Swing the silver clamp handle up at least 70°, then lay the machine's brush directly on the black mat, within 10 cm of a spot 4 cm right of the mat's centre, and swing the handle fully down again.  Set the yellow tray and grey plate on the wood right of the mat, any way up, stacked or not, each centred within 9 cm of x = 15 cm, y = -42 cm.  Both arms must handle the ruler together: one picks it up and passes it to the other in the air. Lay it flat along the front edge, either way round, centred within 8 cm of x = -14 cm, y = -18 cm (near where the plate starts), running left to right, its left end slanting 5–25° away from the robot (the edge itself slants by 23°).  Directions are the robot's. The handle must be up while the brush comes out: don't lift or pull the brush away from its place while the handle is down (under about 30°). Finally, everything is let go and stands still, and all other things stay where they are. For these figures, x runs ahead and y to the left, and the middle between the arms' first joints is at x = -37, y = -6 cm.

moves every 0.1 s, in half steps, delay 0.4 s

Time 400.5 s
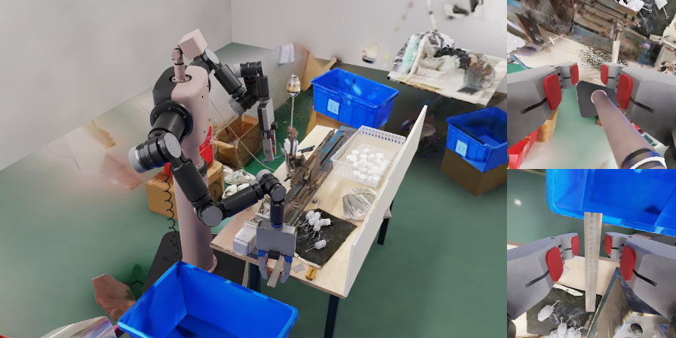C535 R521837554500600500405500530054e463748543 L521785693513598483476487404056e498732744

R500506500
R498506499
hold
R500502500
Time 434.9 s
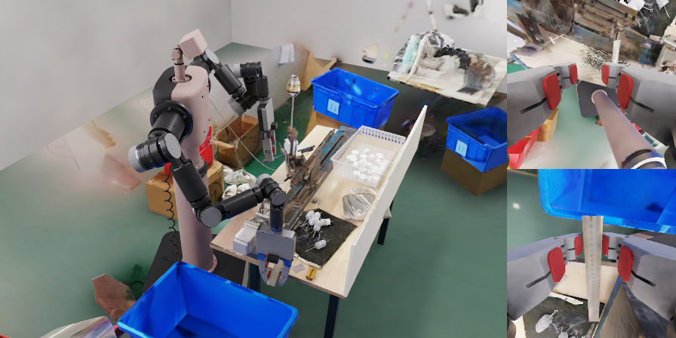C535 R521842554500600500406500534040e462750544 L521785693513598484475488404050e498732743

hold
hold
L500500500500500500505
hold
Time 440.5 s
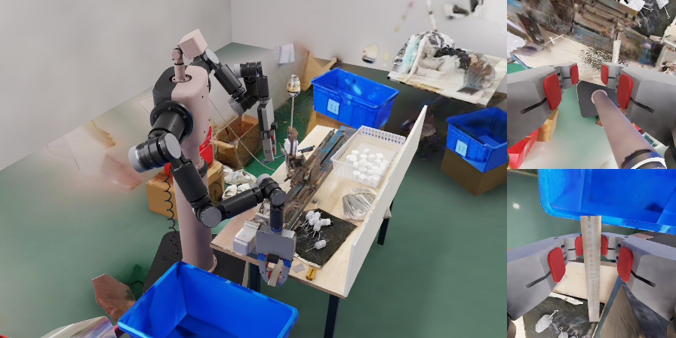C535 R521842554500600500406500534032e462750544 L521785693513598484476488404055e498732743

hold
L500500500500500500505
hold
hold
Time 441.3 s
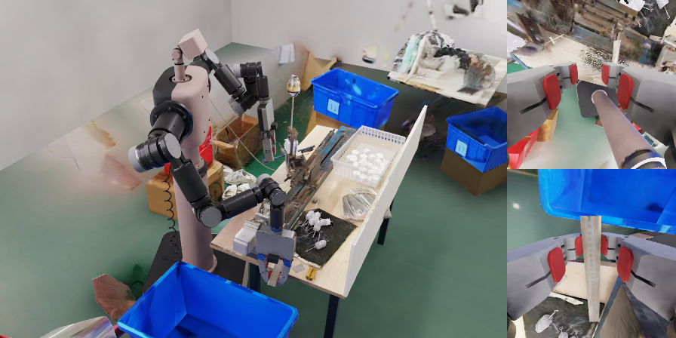C535 R521842554500600500406500534032e462750544 L521785693513598484476488404054e498732743

hold
R500500500500500500490
R500500500500500500490
R500500500500500500507 L500500500500500500507
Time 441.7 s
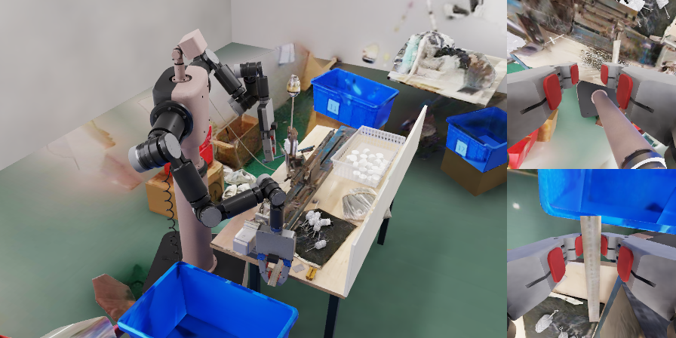C535 R521842554500600500406500534032e462750544 L521785693513598484476488404055e498732743

hold
hold
hold
hold
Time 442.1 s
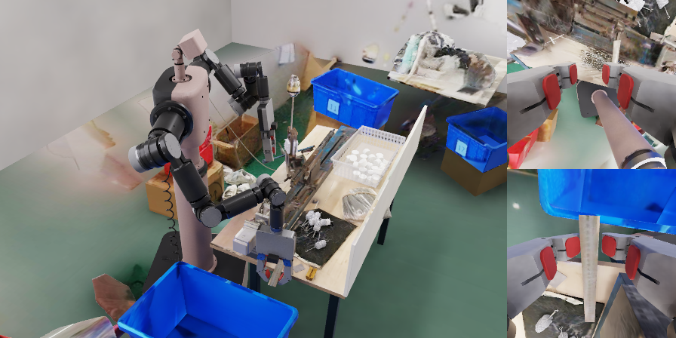C535 R521842554500600500406500534023e462750544 L521785693513598484476488404051e498732743

L500500500500500500505
hold
L500500500500500500506
hold
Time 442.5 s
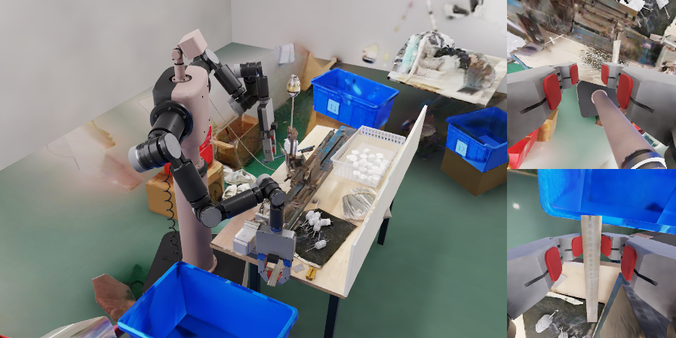C535 R521842554500600500406500534022e462750544 L521785693513598484476488404056e498732743

hold
hold
hold
L500500500500500500506
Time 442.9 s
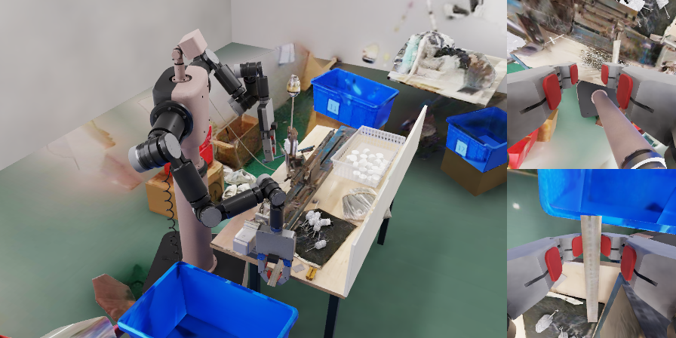C535 R521842554500600500406500534019e462750544 L521785693513598484476488404054e498732743

hold
hold
hold
hold
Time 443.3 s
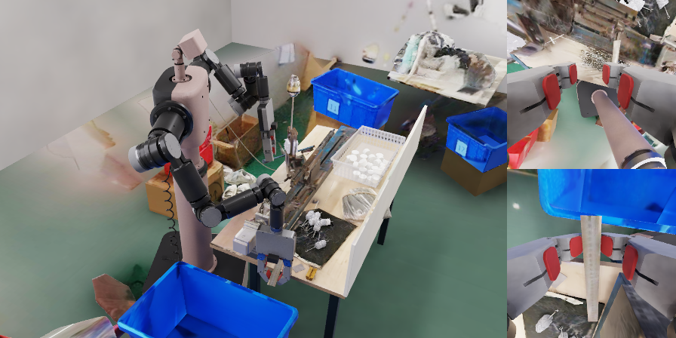C535 R521842554500600500406500534023e462750544 L521785693513598484476488404050e498732743

L500500500500500500507
hold
hold
hold
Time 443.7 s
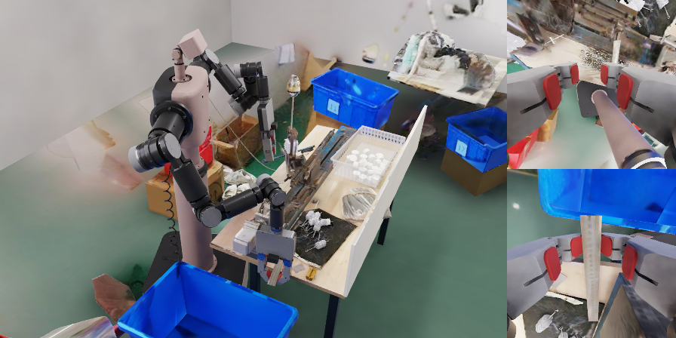C535 R521842554500600500406500534022e462750544 L521785693513598484476488404055e498732743

hold
hold
hold
L500500500500500500505
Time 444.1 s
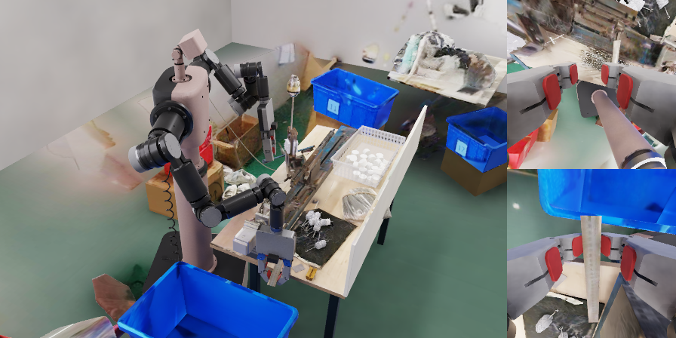C535 R521842554500600500406500534021e462750544 L521785693513598484476488404053e498732743

hold
hold
hold
hold
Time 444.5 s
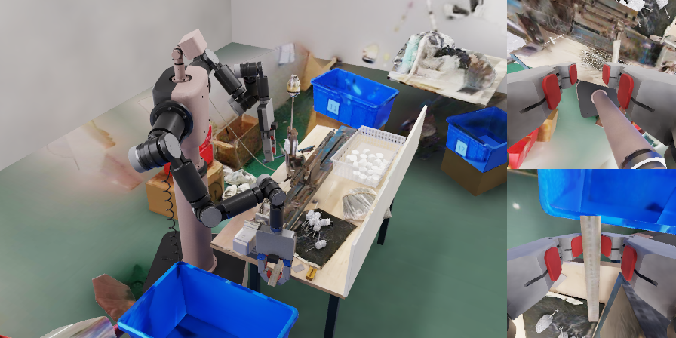C535 R521842554500600500406500534021e462750544 L521785693513598484476488404051e498732743

L499500502500500500507
hold
hold
hold
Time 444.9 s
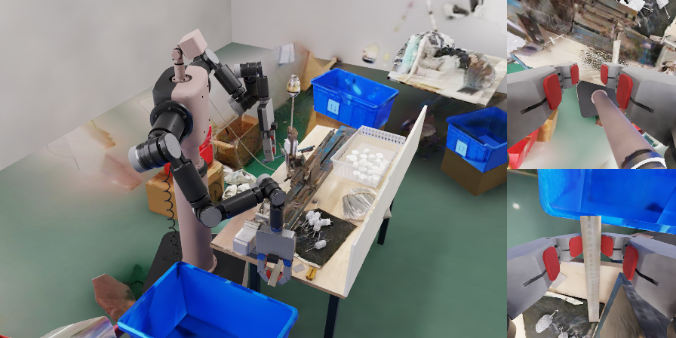C535 R521842554500600500406500534024e462750544 L521785693513598484476488404055e498732743

hold
L500500500500500500506
hold
hold
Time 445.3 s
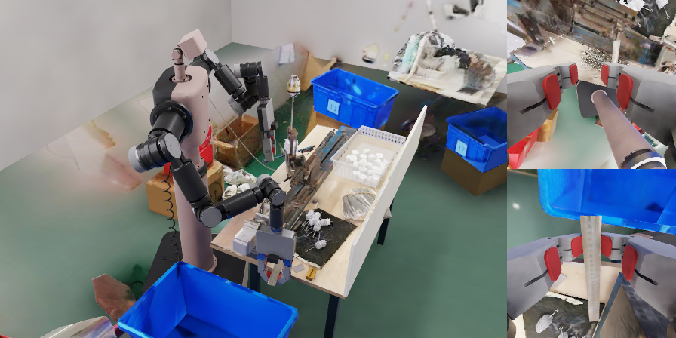C535 R521842554500600500406500534022e462750544 L521785693513598484476487404051e498732743

hold
hold
L500500500500500500505
hold
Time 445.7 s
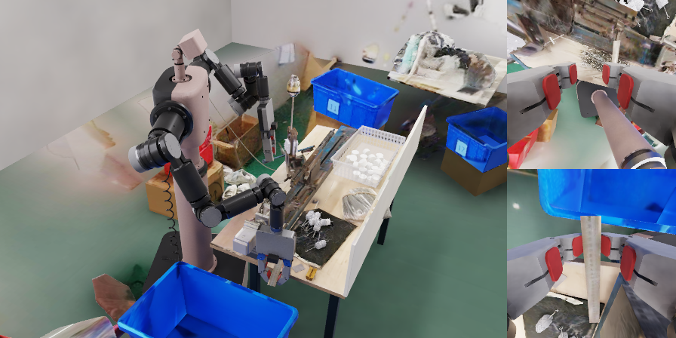C535 R521842554500600500406500534019e462750544 L521785693513598484476487404053e498732743

L500500500500500500505
hold
hold
hold
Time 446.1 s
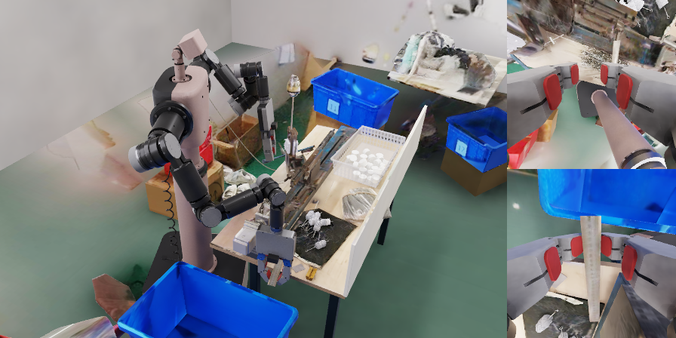C535 R521842554500600500406500534022e462750544 L521785693513598484476487404056e498732743

hold
L500500500500500500507
hold
hold
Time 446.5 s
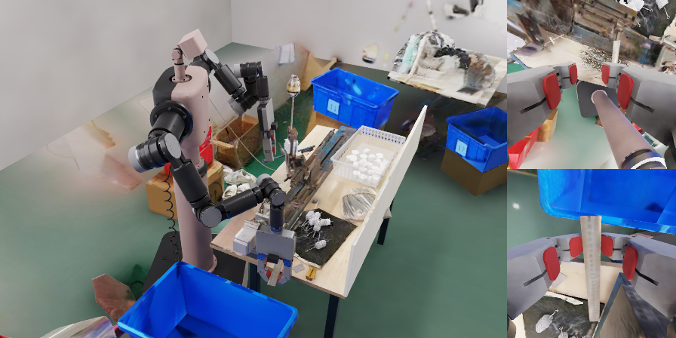C535 R521842554500600500406500534023e462750544 L521785693513598484476487404049e498732743

hold
hold
L500500500500500500506
hold
